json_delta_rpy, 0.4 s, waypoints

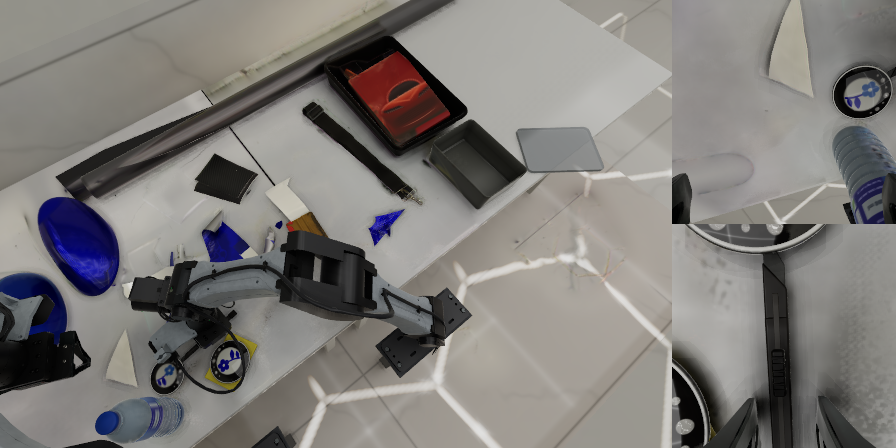R 273 146 15, -5 26 -96, 99 13 -2, 30. L 312 335 195, -1 0 -100, -38 -92 0, 91. Camera 9 0 810, 35 -26 -90, -60 -80 0

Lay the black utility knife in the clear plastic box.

{"right": {"position": {"x": -1.6, "y": -0.6, "z": -2.1}, "rotation": {"roll": -0.3, "pitch": -0.2, "yaw": 0.0}, "grip": 0.00}, "left": {"position": {"x": -0.2, "y": -0.1, "z": 0.0}, "grip": 0.92}}
